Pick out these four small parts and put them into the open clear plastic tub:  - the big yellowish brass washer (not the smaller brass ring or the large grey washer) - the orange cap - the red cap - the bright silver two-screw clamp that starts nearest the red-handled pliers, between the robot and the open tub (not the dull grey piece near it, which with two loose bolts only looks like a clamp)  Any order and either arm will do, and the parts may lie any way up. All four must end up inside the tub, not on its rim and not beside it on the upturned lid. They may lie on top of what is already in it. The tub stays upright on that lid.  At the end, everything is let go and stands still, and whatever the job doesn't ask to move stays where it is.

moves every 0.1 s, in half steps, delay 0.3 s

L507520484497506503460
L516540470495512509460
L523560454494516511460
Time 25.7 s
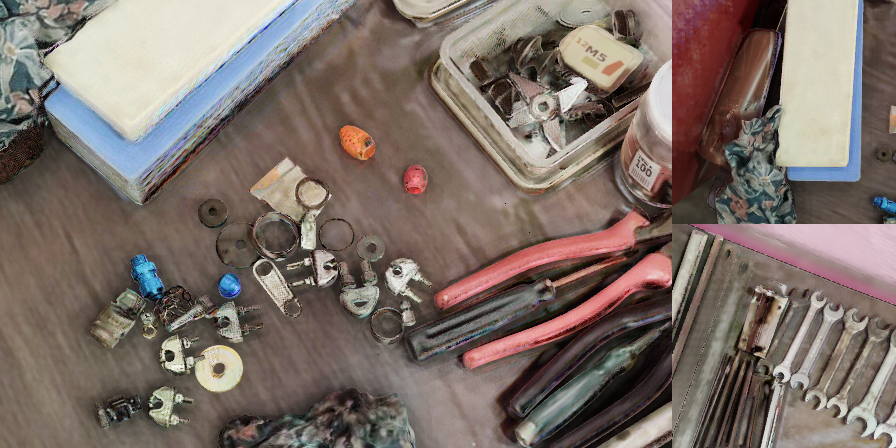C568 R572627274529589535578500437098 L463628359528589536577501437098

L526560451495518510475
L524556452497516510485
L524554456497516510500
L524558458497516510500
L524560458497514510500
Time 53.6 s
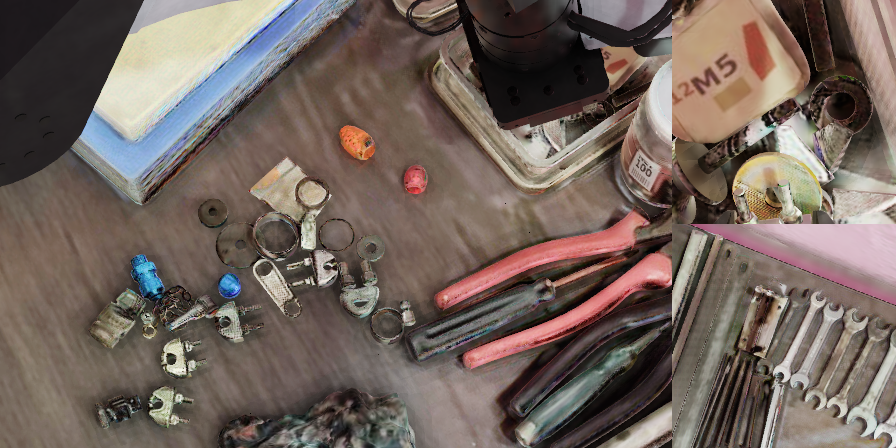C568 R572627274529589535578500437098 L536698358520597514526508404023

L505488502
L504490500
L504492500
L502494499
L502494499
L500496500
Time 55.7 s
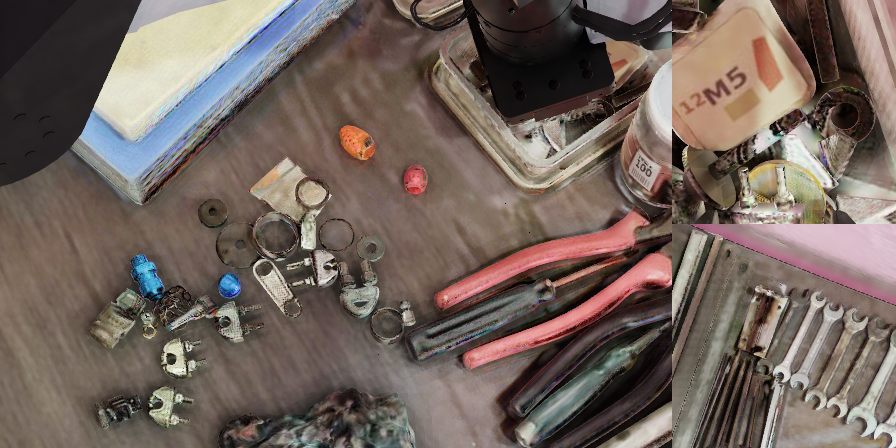C568 R572627274529589535578500437098 L537697358521597514526509404033

L497482499499508503500
L497466499498516505500
L490448497499530509500
L480442493498542512500
L461460483496550517500
L449472479493554520500
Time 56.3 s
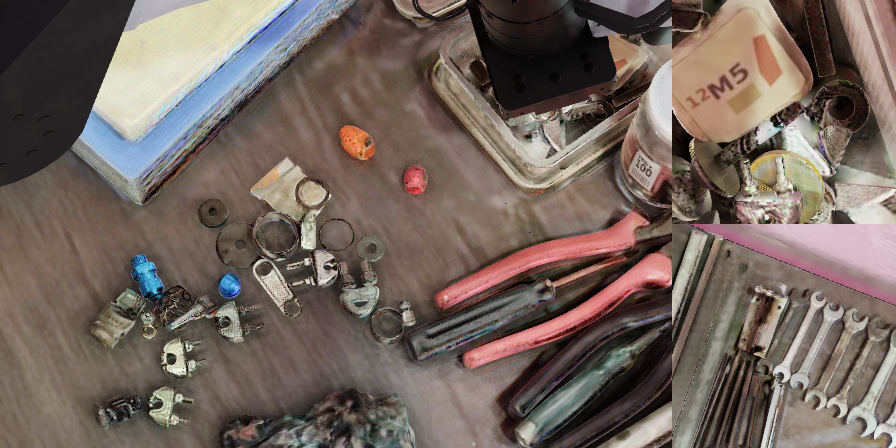C568 R572627274529589535578500437098 L538692359521597514522510403033

L436486480493554520500
L432494480494554517500
L428500477494556517500
L424510472492556518500
L430522474492556518500
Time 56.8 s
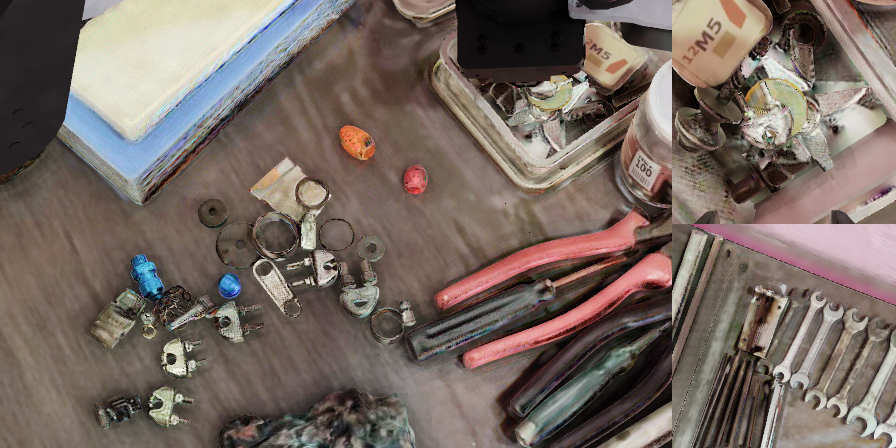C568 R572627274529589535578500437098 L532685357516598509495510401033

L430530474491556521500
L433540477490552519500
L438542479491546516500
L443542480493540514500
L458532486495530509500
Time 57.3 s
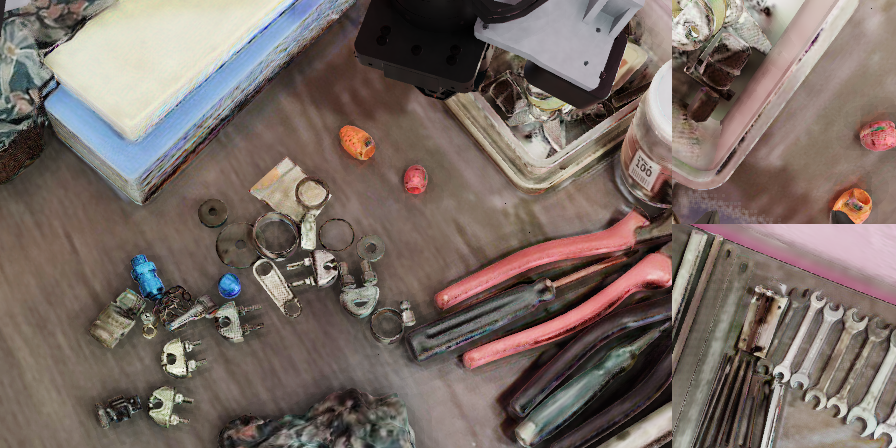C568 R572627274529589535578500437098 L519685353507600504461507408033

L471530492498524505500
L477528496497520503500
L477530496497516503500
L477530496496514506500
L477528496498512505500
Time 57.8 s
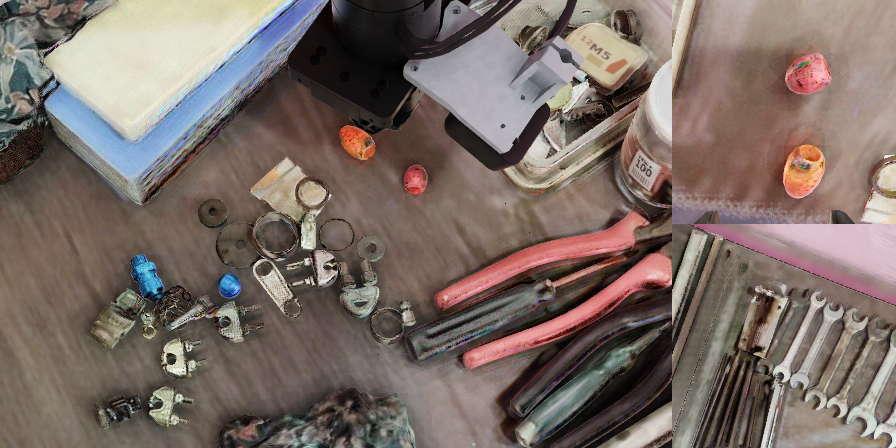C568 R572627274529589535578500437098 L512690350502600501446502416033

L479526495498512505500
L476526494498512505500
L479524495495510504500
L481518497497506503500
L486514497497504503500
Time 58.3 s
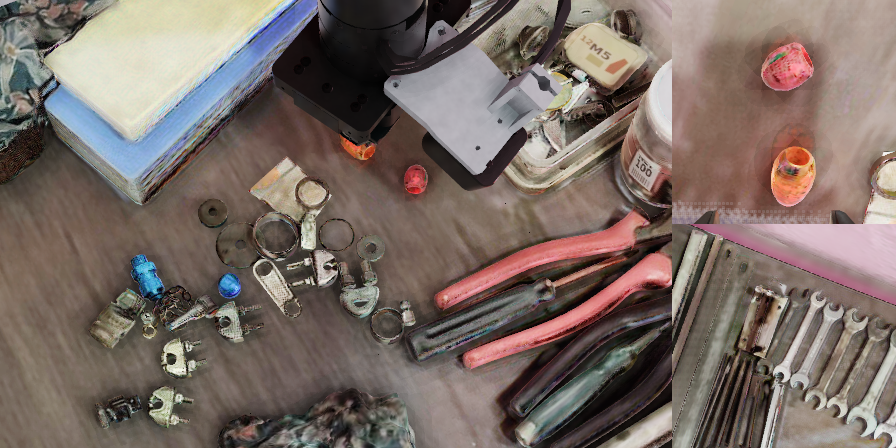C568 R572627274529589535578500437098 L509694350501600501440501420033

L486512497
L486512497495504504500
L485512495495504504500
L487512494
L491508495
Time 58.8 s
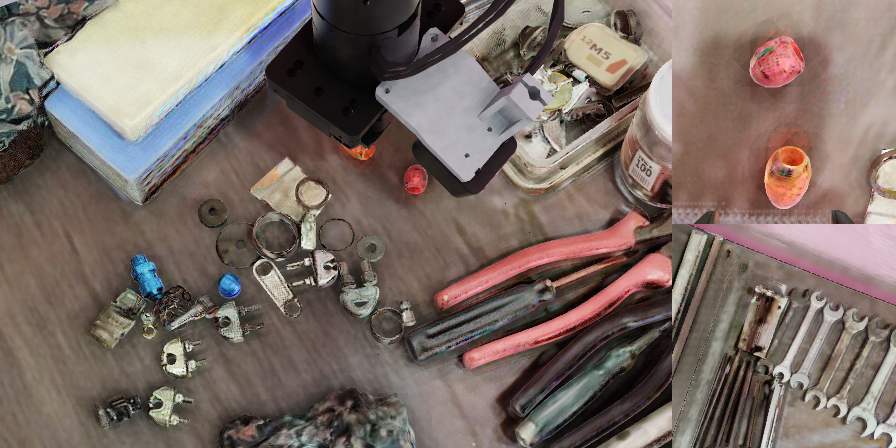C568 R572627274529589535578500437098 L509695350501600501439501421033

L497504497
L499502498
L499502496
L500502496
L500502496
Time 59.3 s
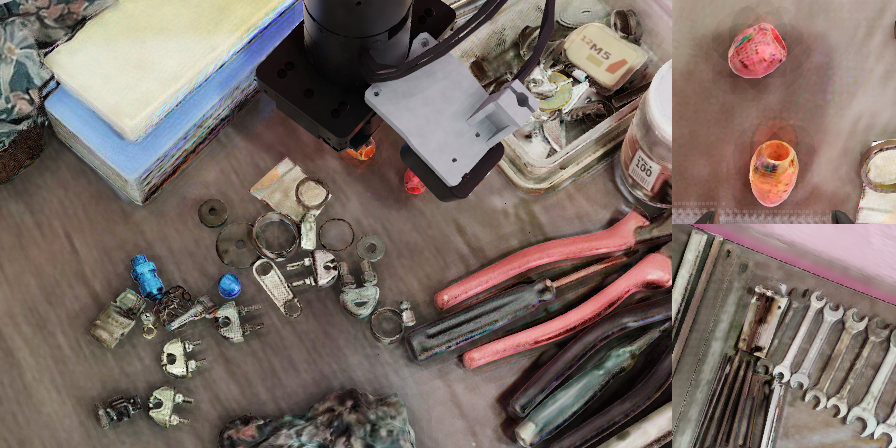C568 R572627274529589535578500437098 L507696350499600500437500422033

L500502496
L499502496
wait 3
L500514500
L501524502
L501532504
L504538505
L504538505
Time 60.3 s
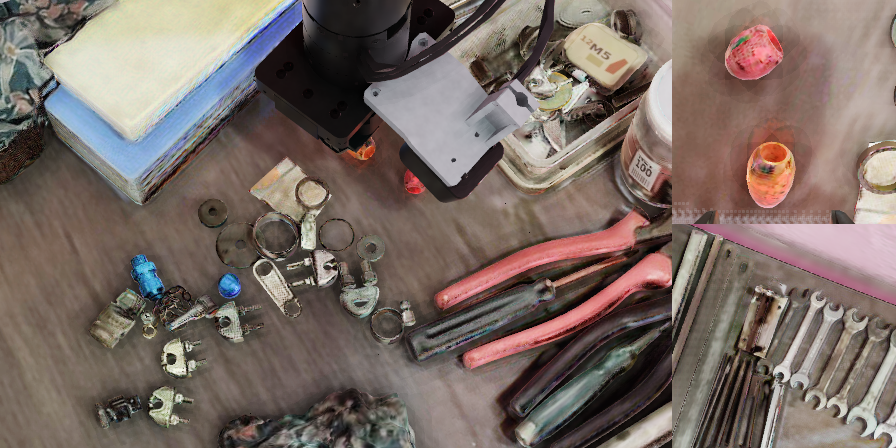C568 R572627274529589535578500437098 L507696350499600499437499422033

L504534505
L503532503
L504532505
L503532503
L501532504
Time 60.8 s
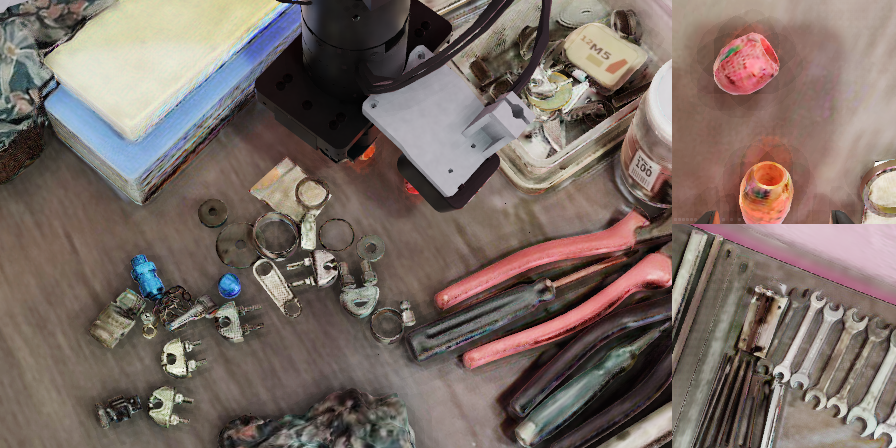C568 R572627274529589535578500437098 L507699350499600499437499422033

L501532504
L501528504
L501526502
L501522502
L501522502
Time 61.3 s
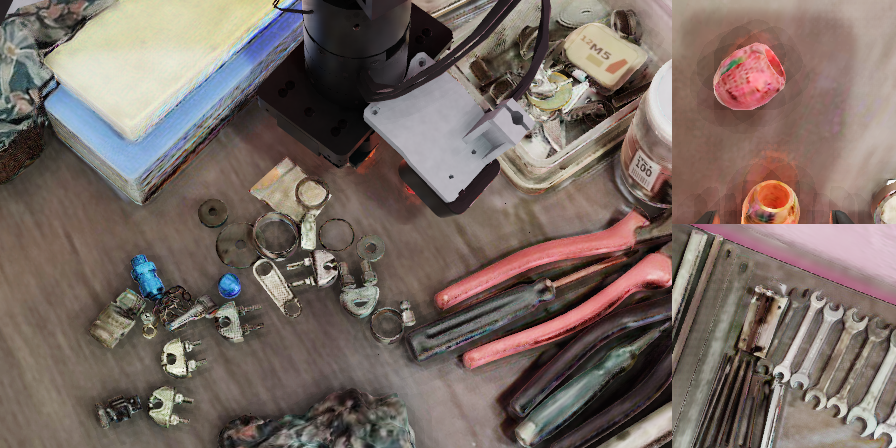C568 R572627274529589535578500437098 L507702350500600500437499422033

L501520502500498500495
L501520502500498500495
L501516502499498503490
L501510502500500500490
L501504502500500500490
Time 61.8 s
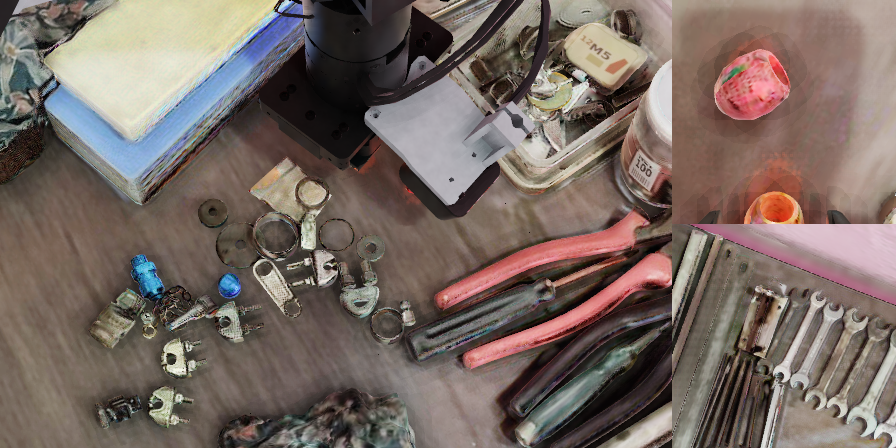C568 R572627274529589535578500437098 L507703350500600500437500422030

L500504500500500500490
L500504500501500502491
L500504500501500502492
L498504501501500502495
L498504501501500502495
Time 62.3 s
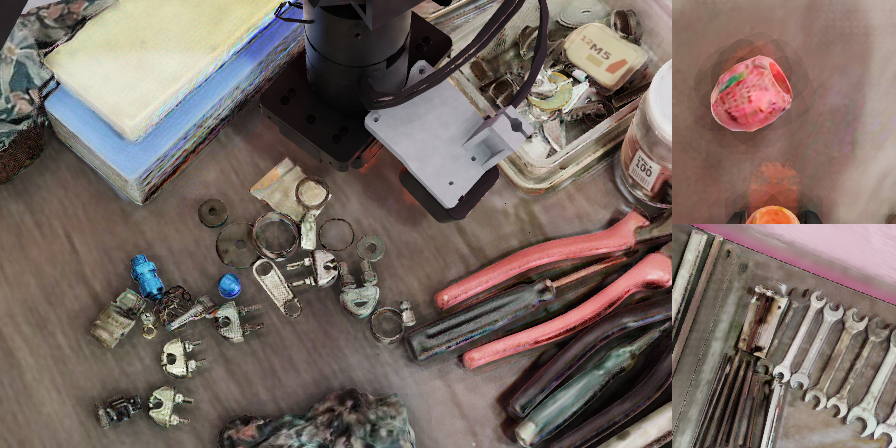C568 R572627274529589535578500437098 L507704350500600500438500422016

L498504501501500502505
L498504501
L500504500
L498504501
L498504501
L498504501
L498504501
L500504500
L498504501
L498504501
L498504501
L498504501
L498504501
L503478501499492498500
L508450503501486497500
L524410506502474493500
L540372508502466488500
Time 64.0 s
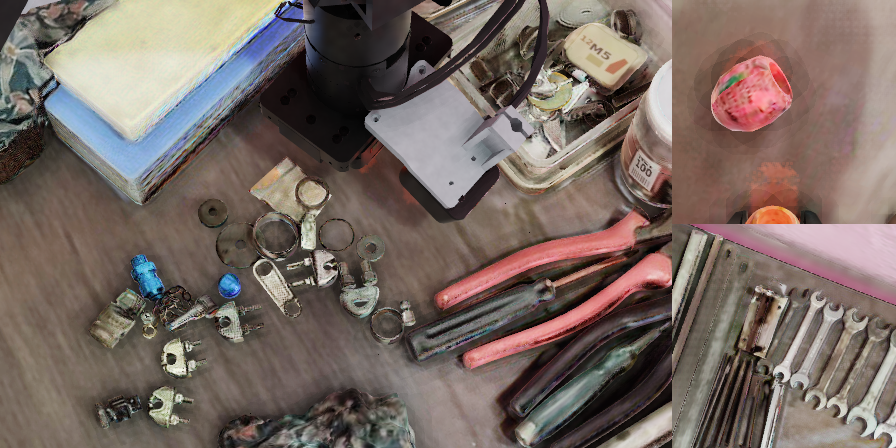C568 R572627274529589535578500437098 L507704350500600500438500422016

L551382510502456484500
L548410502502452482500
L549446494498448484500
L560464494498448484500
L574470503499446481500
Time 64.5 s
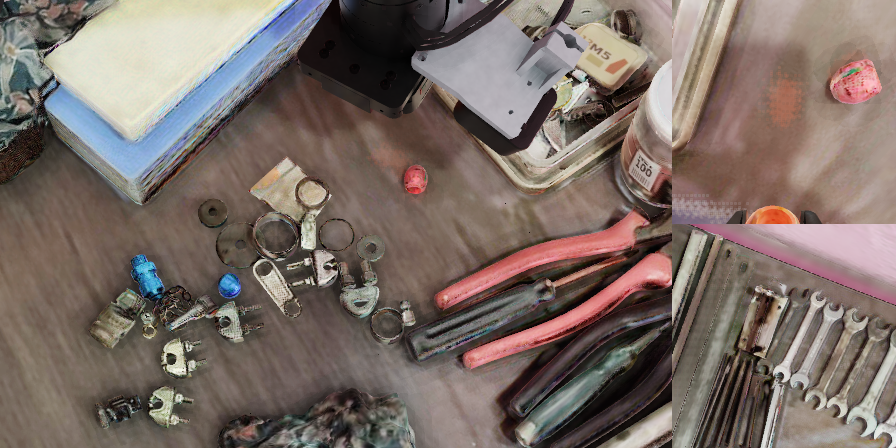C568 R572627274529589535578500437098 L515690354506600503455505411016

L581474509500446478500
L582476511502444478500
L582474511503444475500
L561470508505460479500
L555478513505462481500
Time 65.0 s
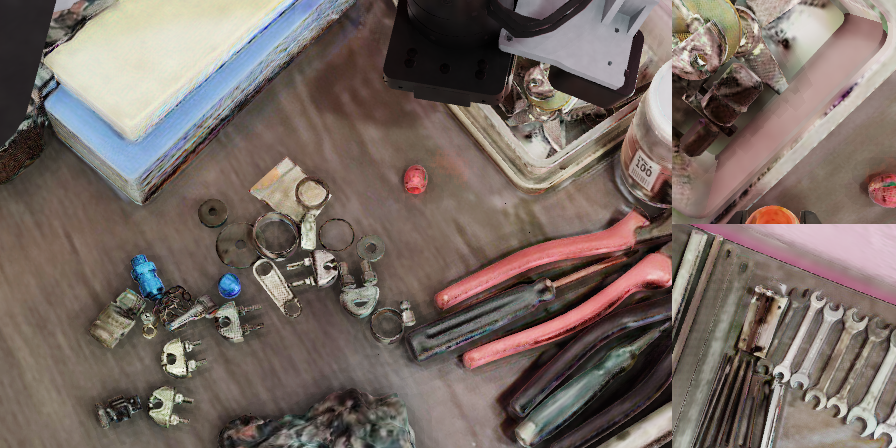C568 R572627274529589535578500437098 L526690354510599505486506401016

L550484517505464481500
L553488520507464480500
L541482516509474484500
L536480514509480484500
L532478515509484484500
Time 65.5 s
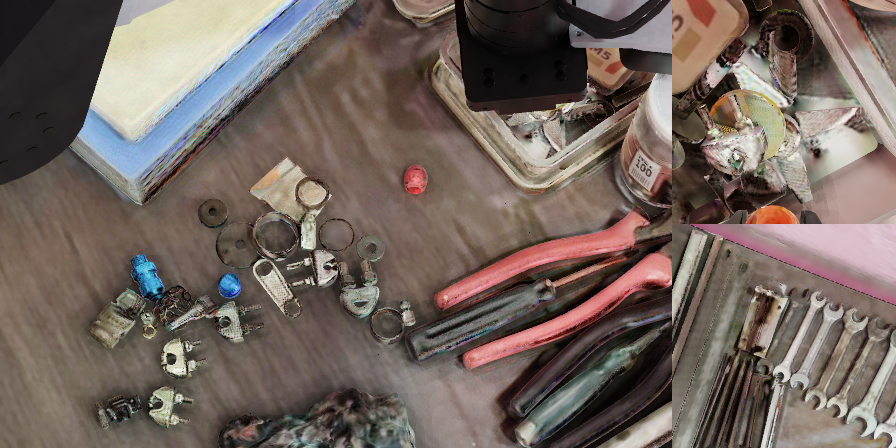C568 R572627274529589535578500437098 L534694355514599507510506401016

L530482516509486484500
L525488514508488488500
L521494509507488491500
L516498509507490491500
L516498507505490491500
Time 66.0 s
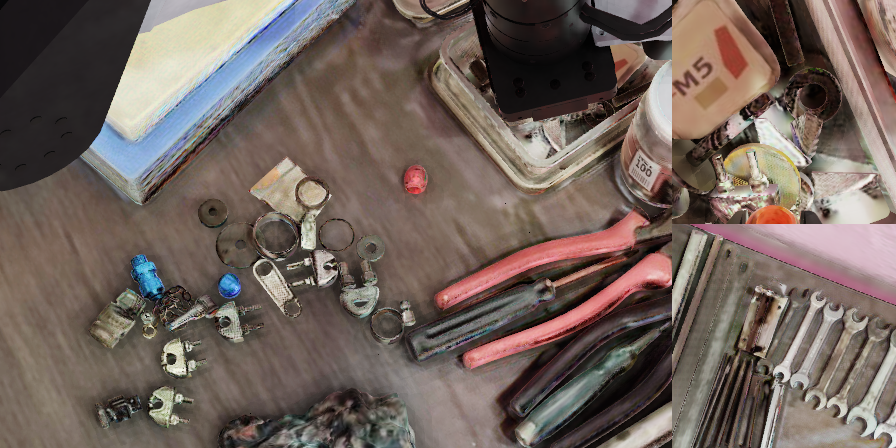C568 R572627274529589535578500437098 L537695357518598511521507402016

L516492507505492491500
L513486506506494493500
L510486505506498493500
L510486503504498494500
L510486503505500496500
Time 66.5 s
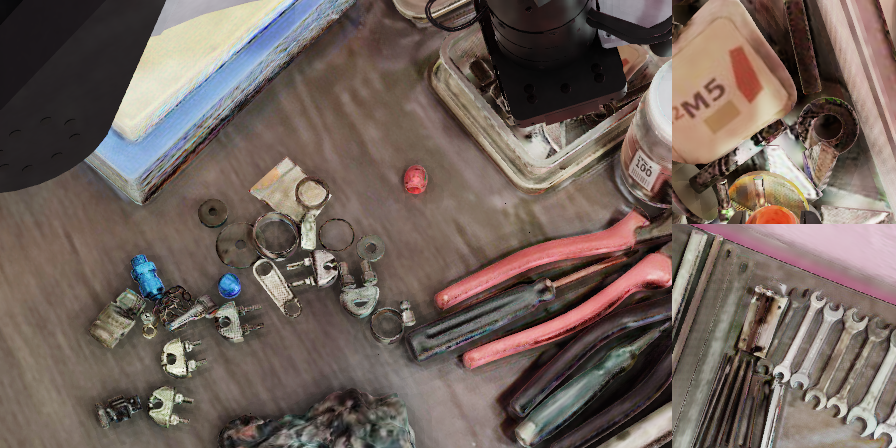C568 R572627274529589535578500437098 L539697358519597512526507404016

L509486501505500496500
L507486502505500496500
L507488502
L505488502
L504488500
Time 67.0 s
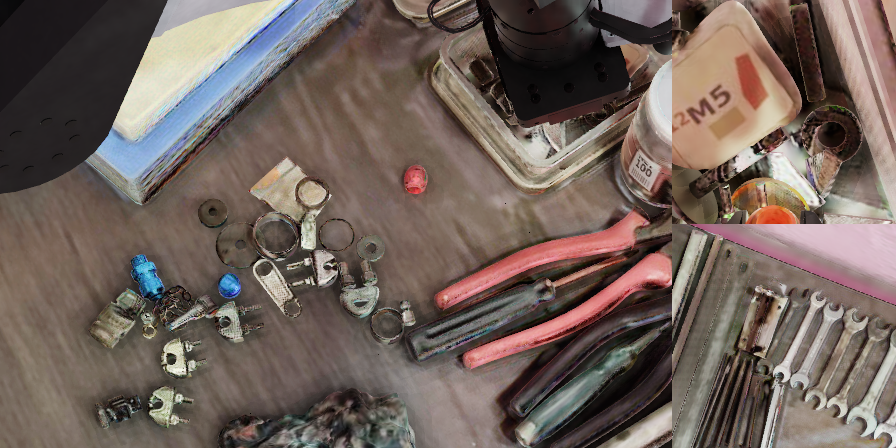C568 R572627274529589535578500437098 L539697358520597513526508404016

L502488499
L500488500
L500490500
L500490500
L500490500
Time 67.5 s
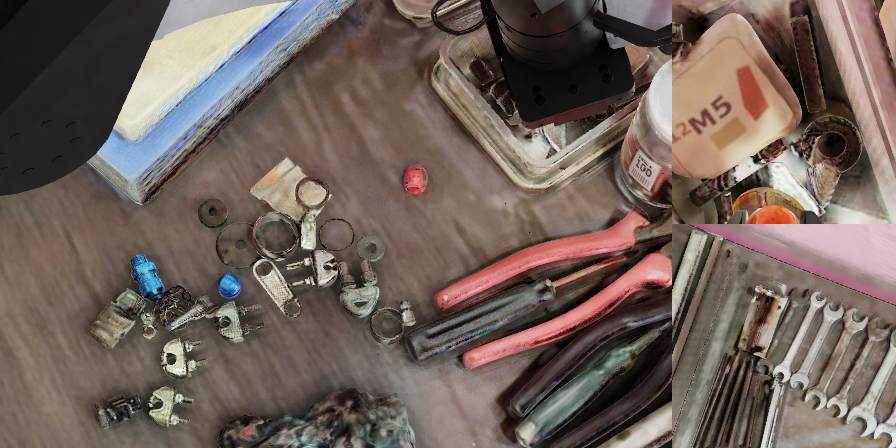C568 R572627274529589535578500437098 L540697358520597514527509404016

L500490500
L500490500
L500490500
L500490500
L500492500
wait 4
L500502500498500501515
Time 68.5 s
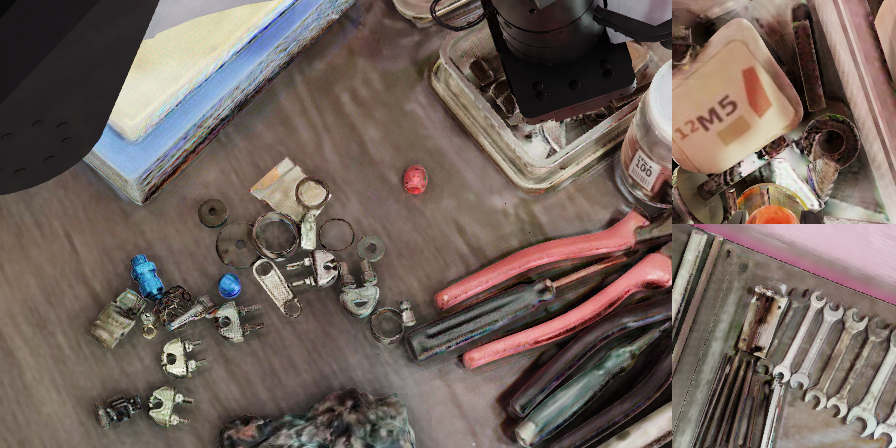C568 R572627274529589535578500437098 L540696358521597515527509404016

L500502500500500500515
L500502500500500500510
hold
hold
hold
L500478500
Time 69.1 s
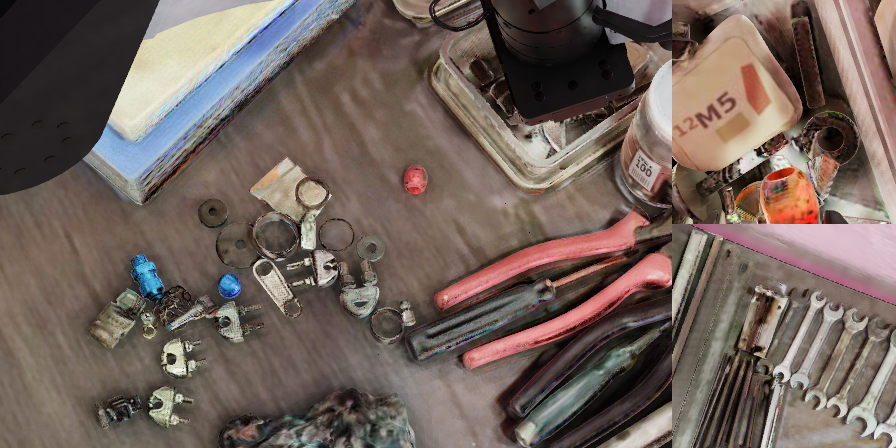C568 R572627274529589535578500437098 L540696358521597515527509404030

L500454500497500499500
L477432485496498500500
L457412472494498496500
L433430460492498497500
L419462452491498499500
L424496455490498502500
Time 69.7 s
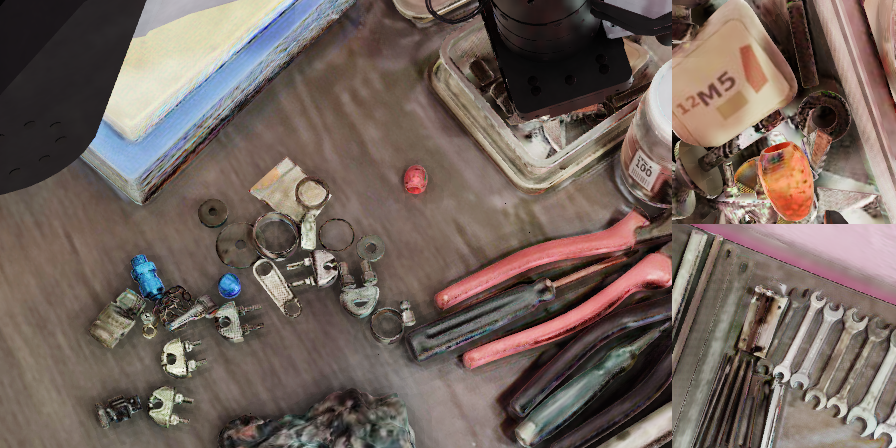C568 R572627274529589535578500437098 L537689356521597514527508404030

L435528461490498502500
L452538470493496498500
L463536478493496494500
L476526488497496493500
L490520497498496490500
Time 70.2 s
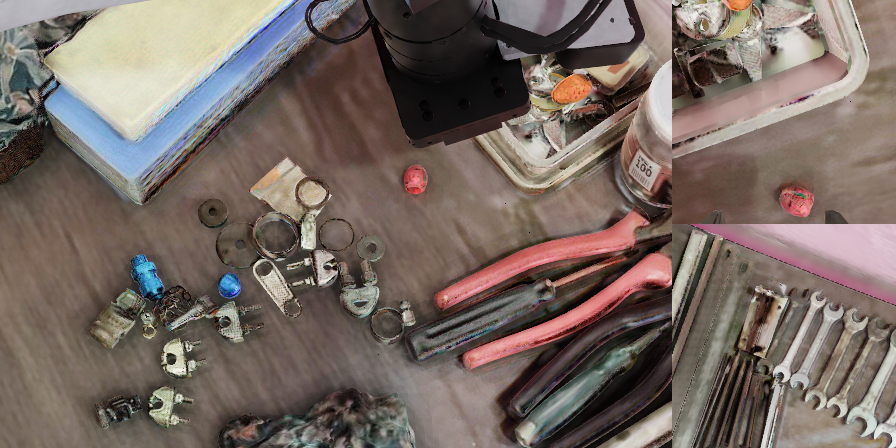C568 R572627274529589535578500437098 L520686345518598508527503404030

L499518503501498491500
L501520504499498492500
L501518504500498494500
L501516504500498494500
L500514504500498494500
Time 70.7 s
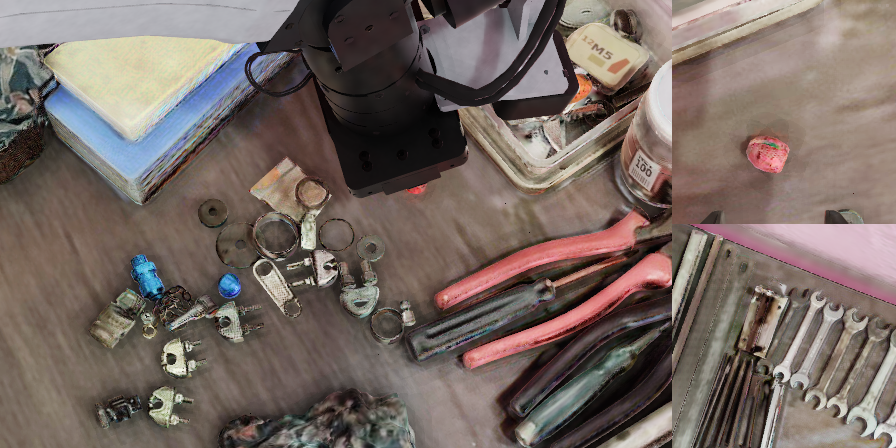C568 R572627274529589535578500437098 L515691342519598506527501404030

L500514504
L500514504
L502508506
L505504507
L505500507
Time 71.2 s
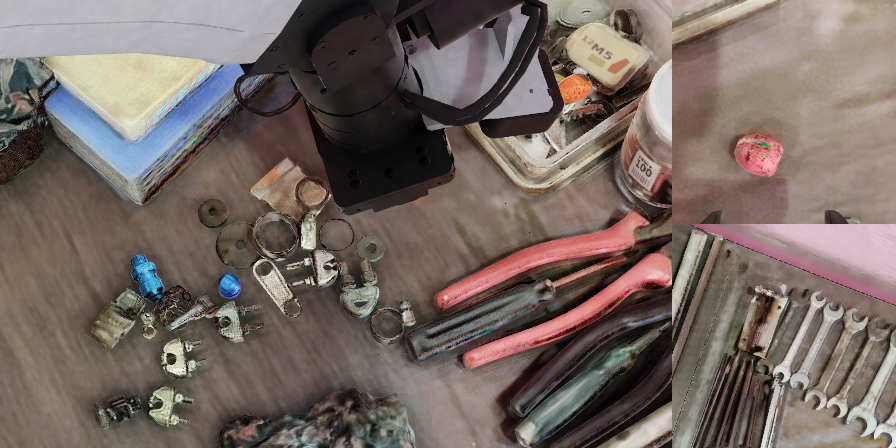C568 R572627274529589535578500437098 L514695341520598506527500404030

L505500507
L502500506
L502500506
L501500504
hold
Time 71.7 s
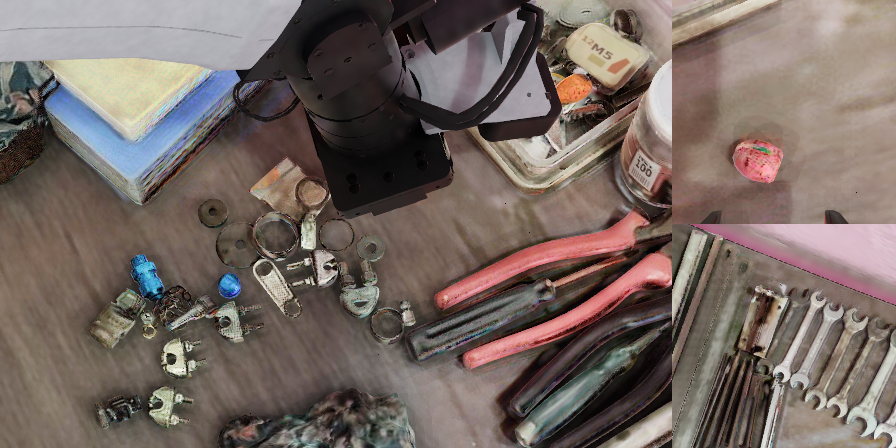C568 R572627274529589535578500437098 L514696342521598506527500404030

hold
hold
L502510506
L506520509
L508530510
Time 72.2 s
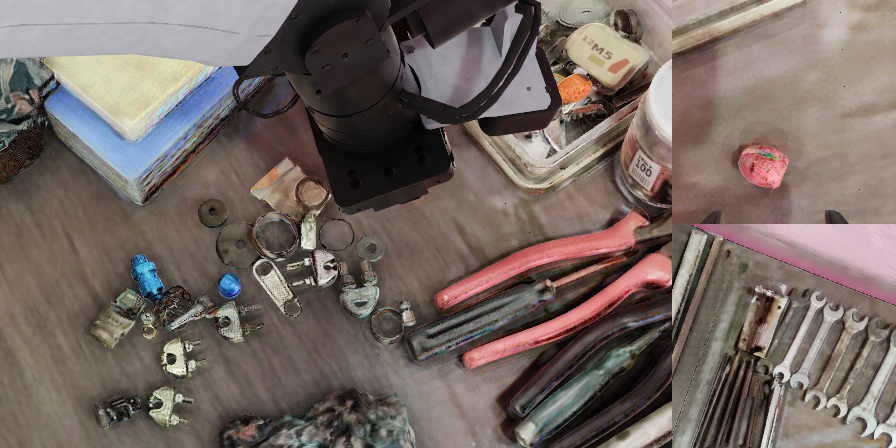C568 R572627274529589535578500437098 L515696342522597506528500404030

L507538506
L505544502
L500542500497500508500
L500540500497500508500
L500540500496500506500
L502538499498500505500
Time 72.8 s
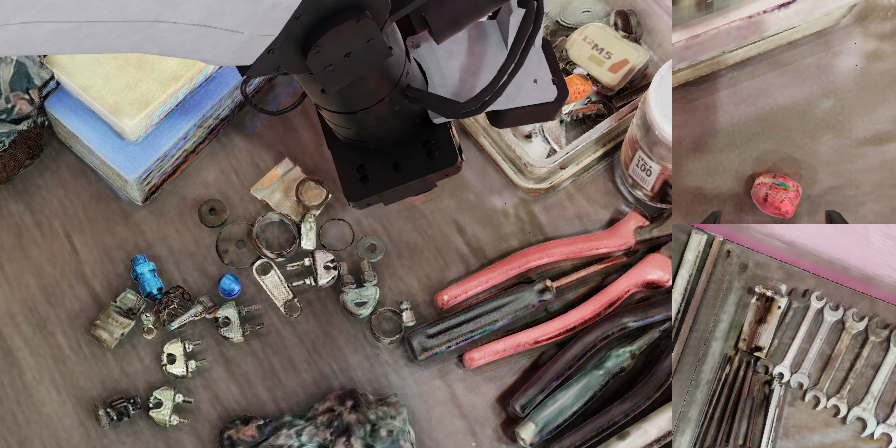C568 R572627274529589535578500437098 L516698344524597507529500404030

L500538500498500505500
L497538499498500505500
L497536499497500508500
L497534497497500508500
L497530497497500508500
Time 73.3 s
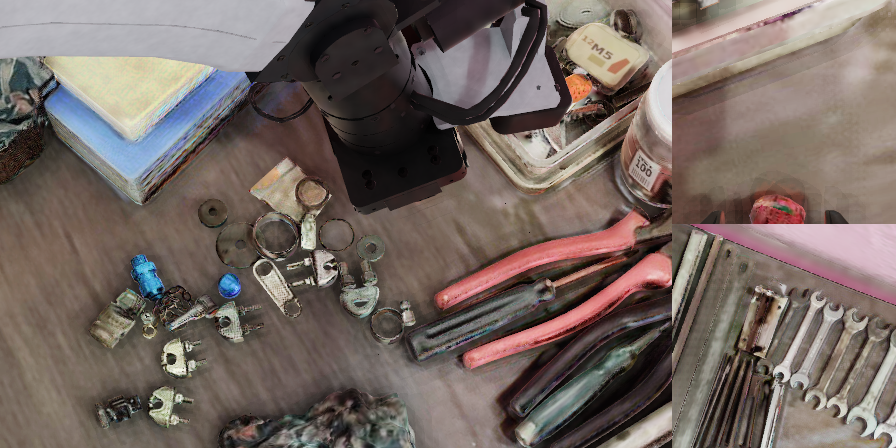C568 R572627274529589535578500437098 L517700344525597508529500404030

L497526499498500505500
L497524499498500505495
L497524497498502505495
L495522498498500505490
L497514499500500504490
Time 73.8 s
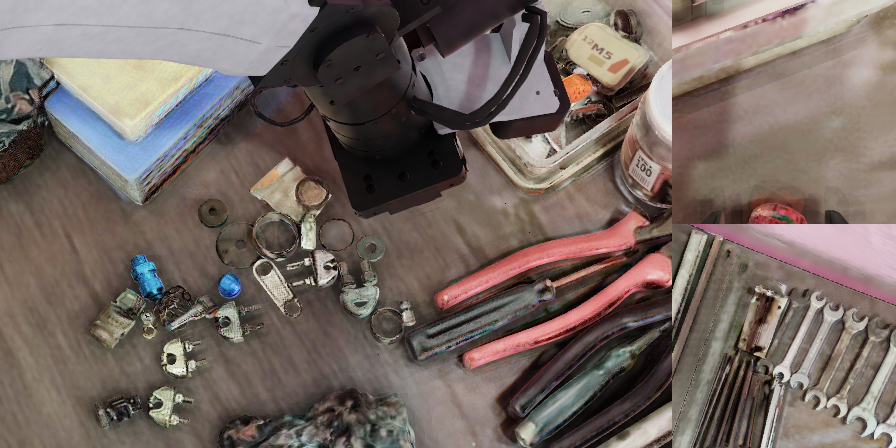C568 R572627274529589535578500437098 L517701344524597507529500404029

L499506498499502503490
L499506496499502503491
L499506496499502503492
L499506496499502503495
L499506496499502503495
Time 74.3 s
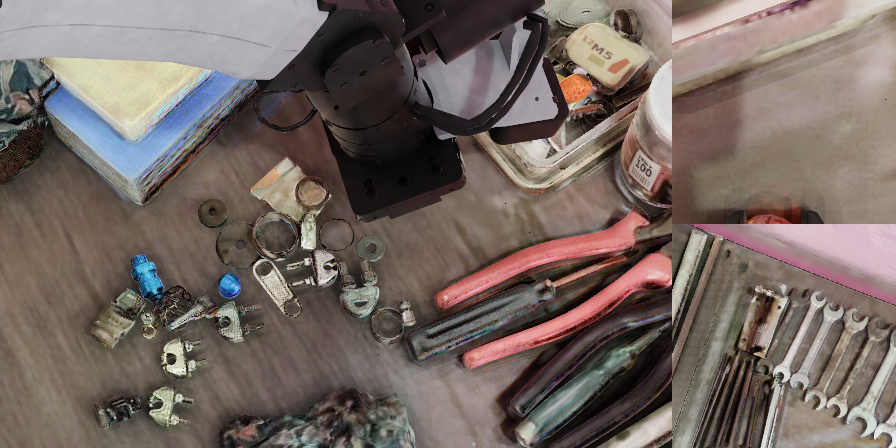C568 R572627274529589535578500437098 L517703344523597507529500404017

L499506498499500503505
L497504499
L497504499
L497504499
L497504499
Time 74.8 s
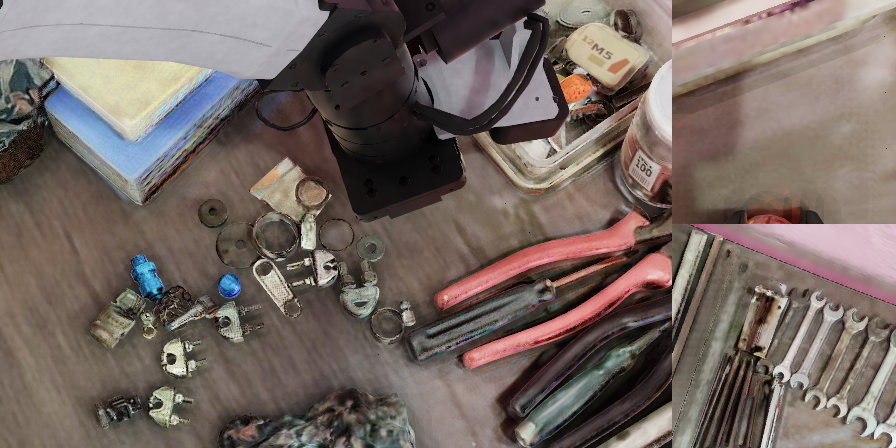C568 R572627274529589535578500437098 L517703344522597507529500404017

L497504499
L497504499
L497504499
L497504499
L497504499
L497504499
L497504499
L497504499
L498476501
L499448503
L507406508503500501500
L519364516
L540378536509500494500
L547408548511498496500
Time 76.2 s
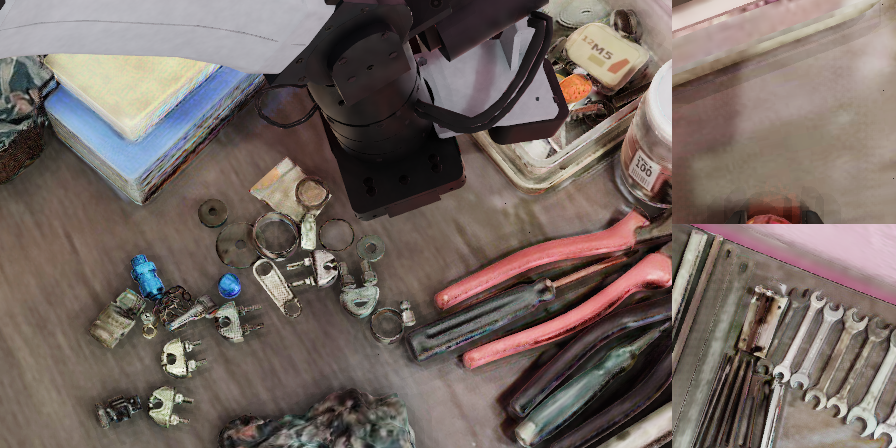C568 R572627274529589535578500437098 L516702344520598505529499404017

L542448546511500500500
L539488549509500505500
L536500548509500505500
L538494552510498503500
L531482546510498498500
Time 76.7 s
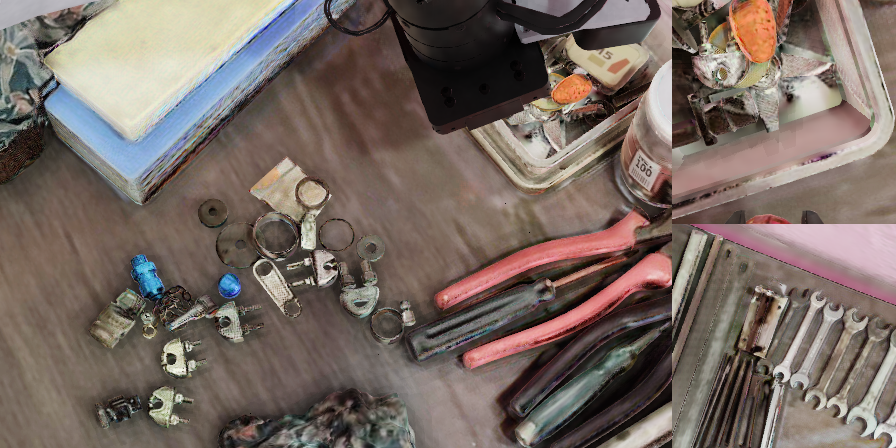C568 R572627274529589535578500437098 L529688352522597509529502404017

L522484534509498496500
L512490525509500496500
L509494522509500496500
L513494523509500496500
L516490524510500494500
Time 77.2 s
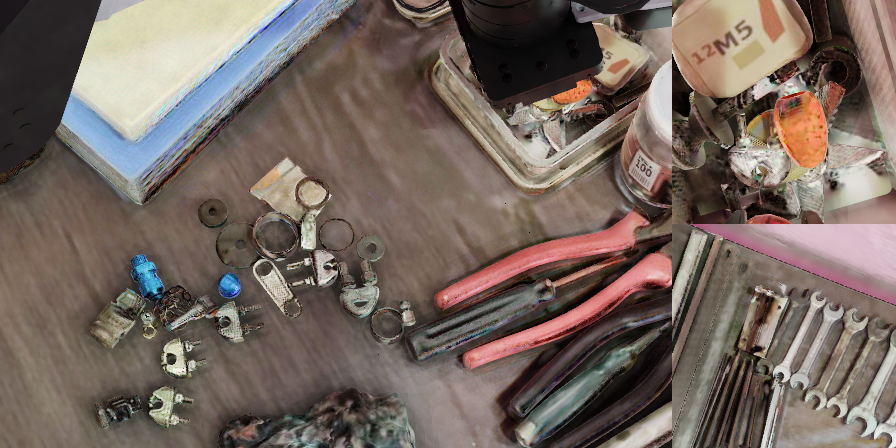C568 R572627274529589535578500437098 L534693357520598510529504404017

L516488524510498494500
L518484525512500491500
L518482525512500491500
L518482525510500492500
L515480522510498492500
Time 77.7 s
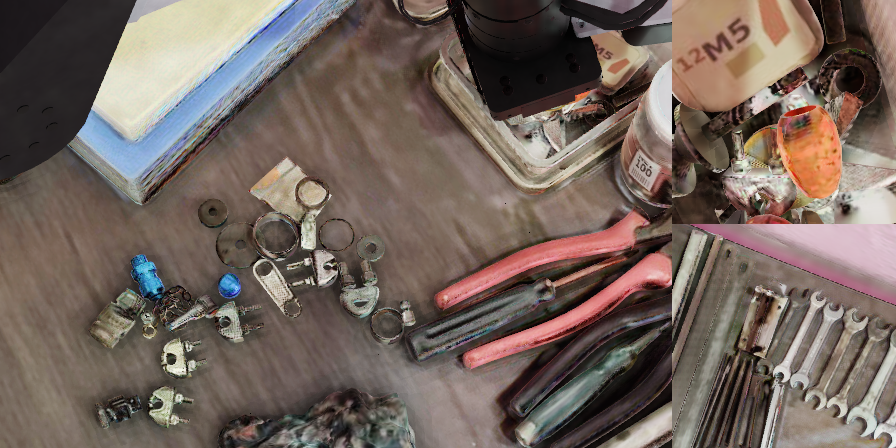C568 R572627274529589535578500437098 L535697358518598510529504404017

L513480521508498493500
L509480518508498493500
L508480516507498495500
L508480516507498495500
L508480516507498495500
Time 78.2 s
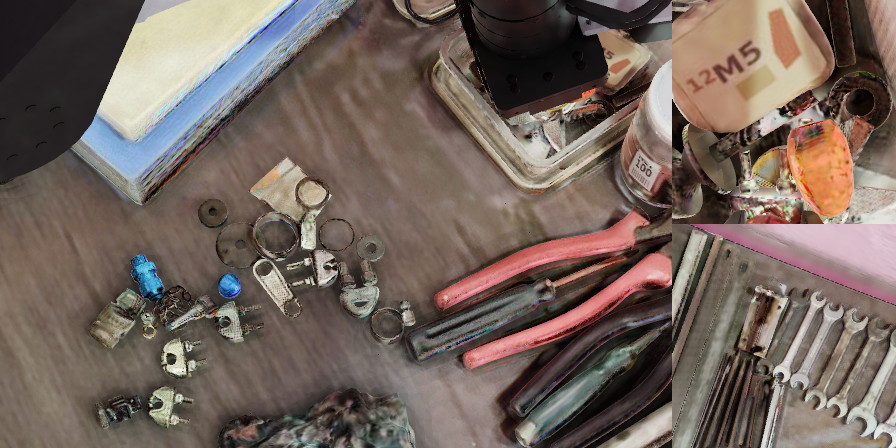C568 R572627274529589535578500437098 L536698359519598511529505404017

L508480516507500495500
L507482512507500495500
L506484509505500496500
L503488503
L503488501
L503488501
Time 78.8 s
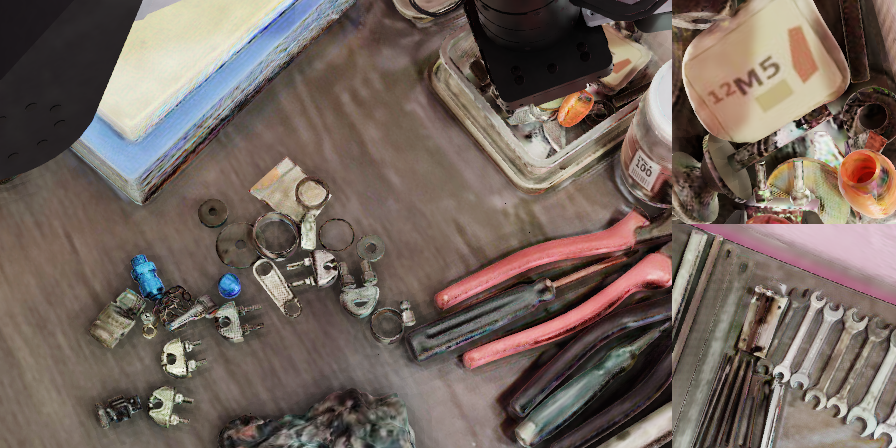C568 R572627274529589535578500437098 L537697361520597513530507405017

L502490499
L502490499
L500490500
L500492500
L500492500
L500492500
L500492500
L500492500
L500494500
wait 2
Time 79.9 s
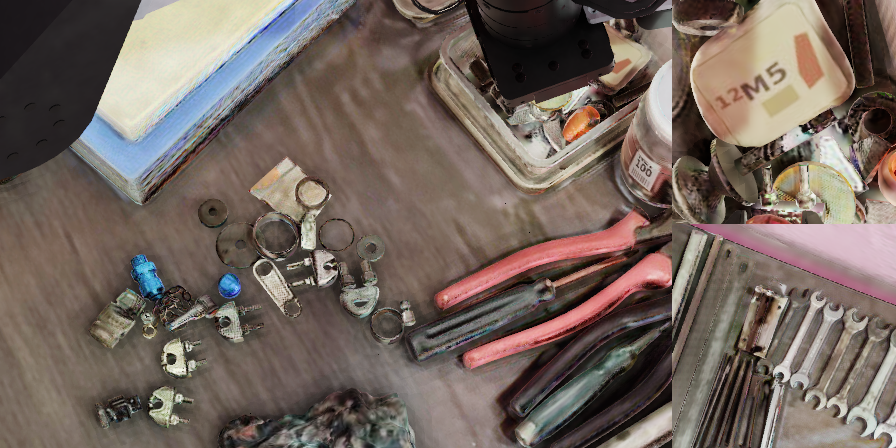C568 R572627274529589535578500437098 L537696361521597514529507405017

hold
hold
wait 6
L499502498500500500515
L499502498498500501515
L497502499498500501510
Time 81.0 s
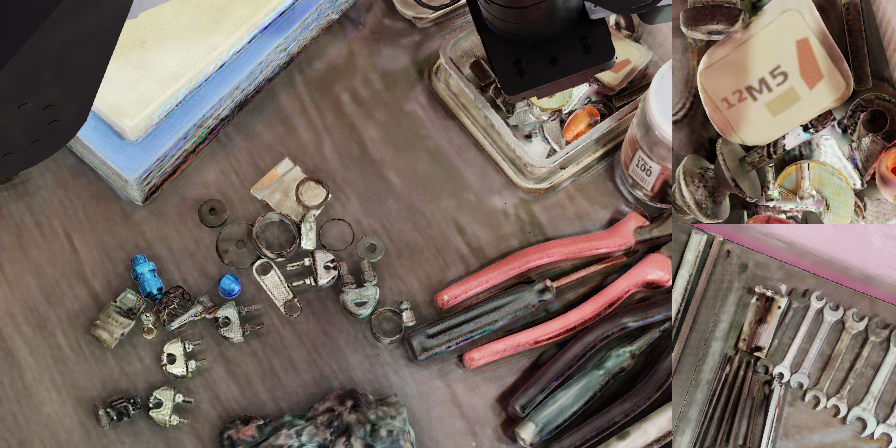C568 R572627274529589535578500437098 L537695361522597514529508405017

hold
hold
hold
L497480499
L497456499
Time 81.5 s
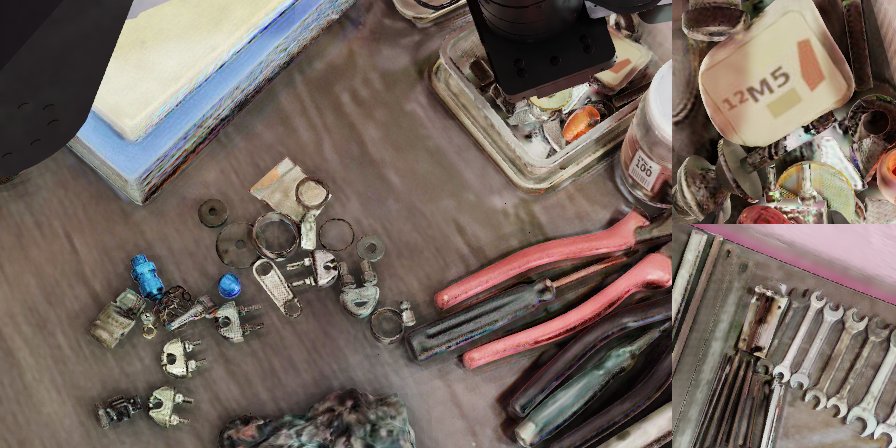C568 R572627274529589535578500437098 L537695361522597514529508405031

L494416491501500497500
L495380487504500494500
L483362474508500488540
L475358465512500487540
L470386462510500487540
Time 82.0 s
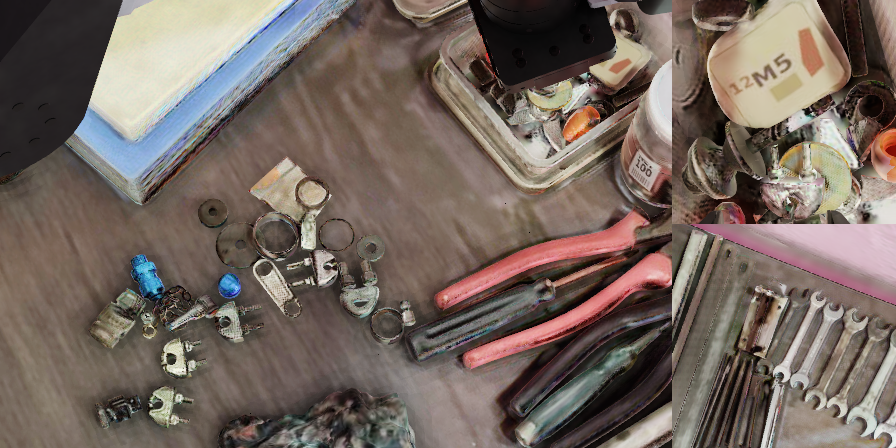C568 R572627274529589535578500437098 L536688361521597514529507405031

L471420458506500493529
L481472469501498502518
L488504481498496505505
L494518490497496508500
L496516491496498506500
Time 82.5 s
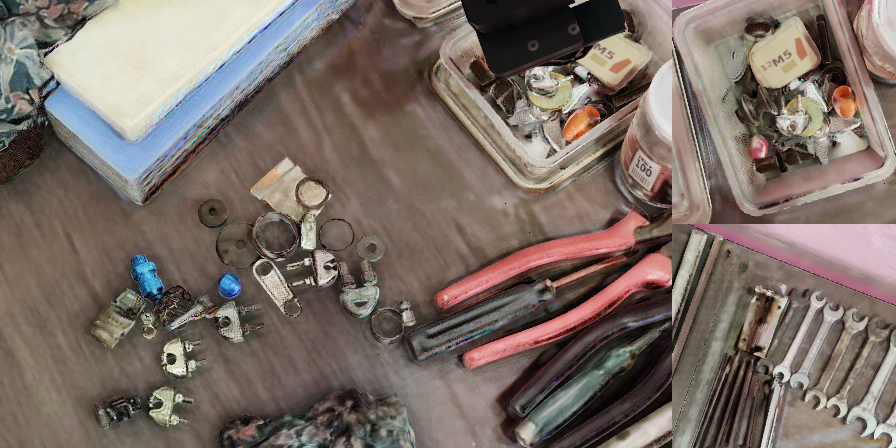C568 R572627274529589535578500437098 L532664357532592521529511405096

L499512492
L502512493
L502510495
L502510495
L501510497
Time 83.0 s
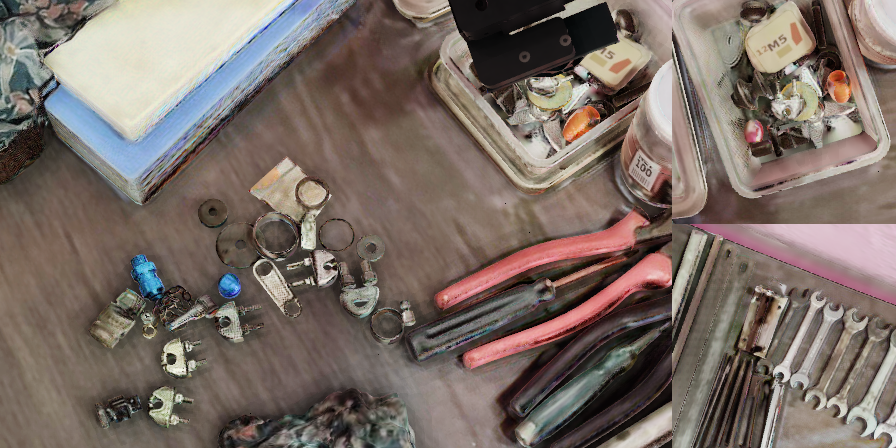C568 R572627274529589535578500437098 L531664355530593521530511405098

L502508499
L503508501
L501508502
L503506501
hold
